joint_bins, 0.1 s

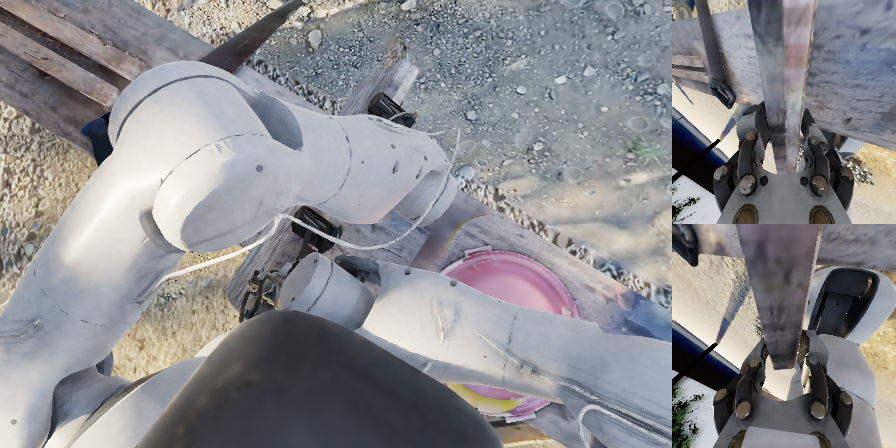R joints 18 -88 -23 -112 112 41 -15, 184 141 185, -12 40 -91, 2 -91 -40, 41. L joints -43 -102 65 -92 -89 44 -31, 402 151 172, 7 43 -90, 1 -90 -43, 41. Camera 190 25 1026, 16 10 -98, 54 -84 0

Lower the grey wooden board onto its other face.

138 126 130 132 136 145 133 0 124 138 124 126 125 120 129 0
